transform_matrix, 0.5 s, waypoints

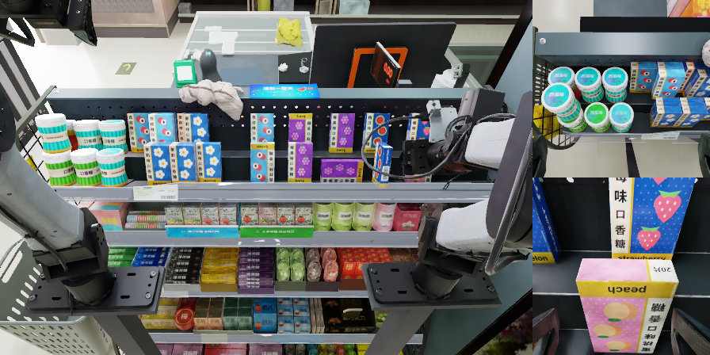R 259 -339 67, 72 -2 -70, -1 -100 2, 75. L 275 323 325, 50 0 -87, -1 -100 -1, 98. Camera -279 4 551, 71 -2 -70, -2 -100 0
right matrix: 0.696 -0.008 0.718 0.259 0.009 -1.000 -0.020 -0.339 0.718 0.020 -0.696 0.067; gripper: 0.075
left matrix: 0.866 -0.010 0.501 0.275 -0.012 -1.000 0.001 0.323 0.501 -0.007 -0.866 0.325; gripper: 0.098

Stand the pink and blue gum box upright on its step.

right matrix: 0.672 -0.039 0.739 0.275 0.000 -0.999 -0.053 -0.346 0.741 0.036 -0.671 0.063; gripper: 0.059
